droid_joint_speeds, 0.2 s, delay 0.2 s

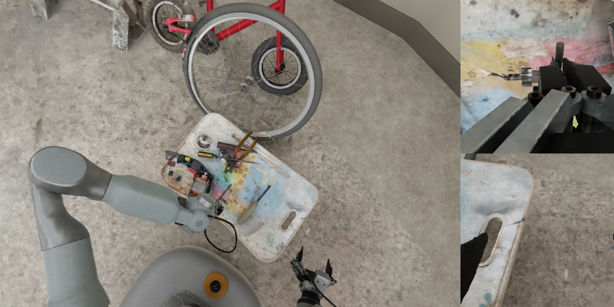R joints -81 38 17 137 60 -31 41, 415 -213 141, 80 11 -59, 13 -99 0, 92. L joints -37 -39 98 -121 39 -10 54, 377 174 45, 24 -4 -97, 10 99 -2, 5. Camera 361 103 1080, 19 13 -97, 55 -83 0

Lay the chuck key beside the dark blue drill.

[0.00, 0.00, 0.00, 0.00, 0.00, 0.00, 0.00, 0.00, 0.09, 0.01, -0.04, 0.04, 0.07, 0.00, -0.01, 1.00]
